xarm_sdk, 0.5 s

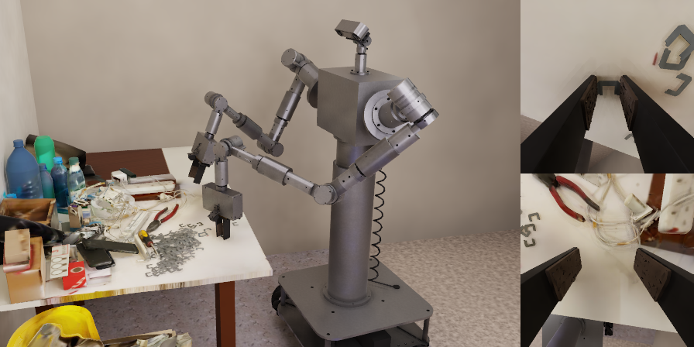R 497 -249 108, 37 2 -93, 4 -100 0, 61. L 481 66 14, 0 -1 -100, 45 -90 0, 24. Camera 937 1677 839, -32 -88 -34, -94 34 0
right.set_servo_cartesian([497.0, -249.0, 108.4, -179.9, -21.9, 2.1])
right.set_gripper_position(660)
left.set_servo_cartesian([480.6, 66.0, 13.9, 179.8, 0.4, 26.4])
left.set_gripper_position(262)

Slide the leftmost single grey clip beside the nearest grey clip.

right.set_servo_cartesian([497.0, -249.0, 108.5, -179.9, -21.9, 2.1])
right.set_gripper_position(654)
left.set_servo_cartesian([463.3, 47.3, 14.2, 180.0, 0.4, 30.1])
left.set_gripper_position(194)
